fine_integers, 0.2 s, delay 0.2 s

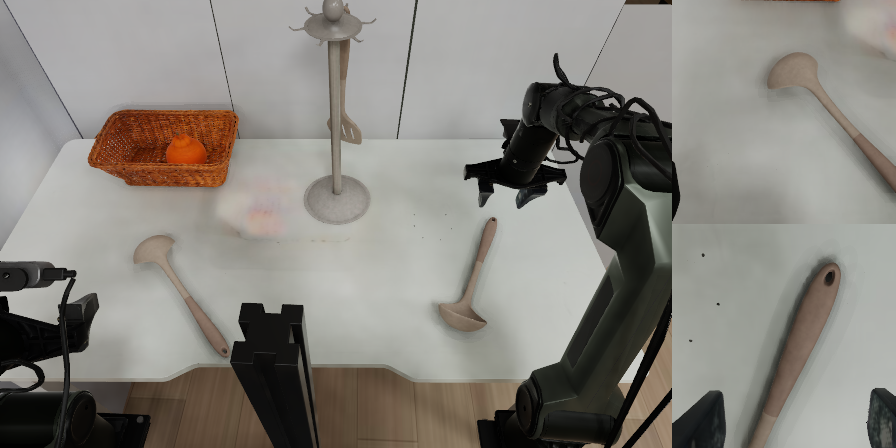R 385 -341 127, 11 -1 -99, -9 -100 0, 61. L 111 310 252, 81 2 -58, 2 -100 -1, 100. Camera -138 -34 711, 63 -1 -78, -1 -100 0
38525,-34092,12684,31293,-1408,1716,6098,11102,30988,25245,-27785,-135,-14298,9980

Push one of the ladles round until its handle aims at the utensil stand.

40119,-34848,8542,31324,-1760,747,5974,11102,30987,25247,-27785,-135,-14299,9980
